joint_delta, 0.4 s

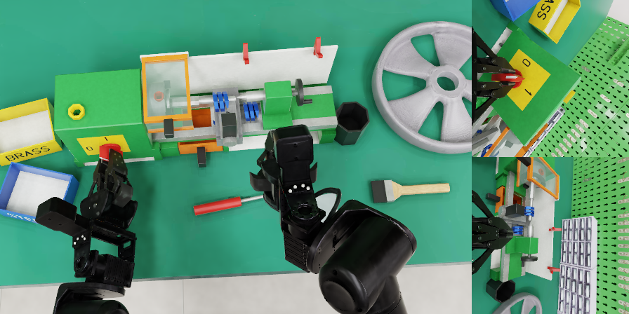R joints -4 -2 23 -129 -32 68 -42, 493 -35 205, 86 10 -50, 12 -99 0, 0. L joints 15 14 -8 -99 50 -4 13, 509 258 92, 98 5 -20, 17 -79 60, 14. Camera 139 38 1089, 35 -1 -94, -3 -100 0

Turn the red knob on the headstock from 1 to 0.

L506420555493824490452486
